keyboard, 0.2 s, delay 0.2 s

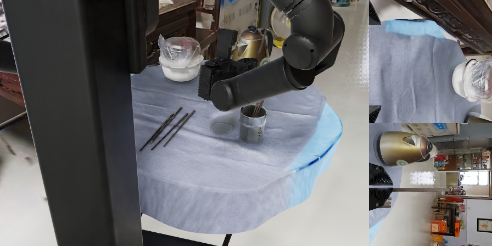R 212 487 1151, 56 14 82, 82 -1 -57, 4. L -285 602 1217, 34 60 73, 90 3 -44, 108. Camera 729, 0 52 85, 100 0 0

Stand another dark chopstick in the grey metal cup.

R> d6 s3 i1 x4
